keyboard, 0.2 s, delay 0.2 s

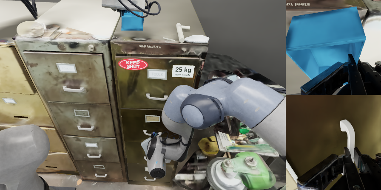R 63 957 684, -1 43 90, -18 89 -43, 13. L -84 261 778, -12 82 56, -99 -12 -5, 4. Camera 1828, 0 67 74, 100 0 0

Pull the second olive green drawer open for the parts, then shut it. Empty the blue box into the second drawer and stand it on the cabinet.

R> r1 w5 x13 L> d4 f13 w12 i1 q1 x4
